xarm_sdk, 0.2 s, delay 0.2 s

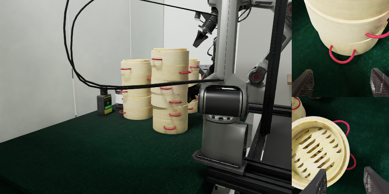R 264 -241 311, 52 17 -84, 31 -95 0, 42. L 195 -81 81, 57 -46 -68, -63 -77 -1, 61. Camera -106 773 289, 53 -82 -22, -84 -54 0
right.set_servo_cartesian([264.0, -240.9, 311.1, -179.8, -33.0, 18.2])
right.set_gripper_position(354)
left.set_servo_cartesian([195.0, -81.3, 80.9, -179.0, -47.3, -40.0])
left.set_gripper_position(523)

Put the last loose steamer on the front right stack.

right.set_servo_cartesian([263.8, -242.0, 318.6, -180.0, -34.8, 17.8])
right.set_gripper_position(360)
left.set_servo_cartesian([185.0, -74.2, 90.6, -178.6, -46.6, -40.7])
left.set_gripper_position(524)
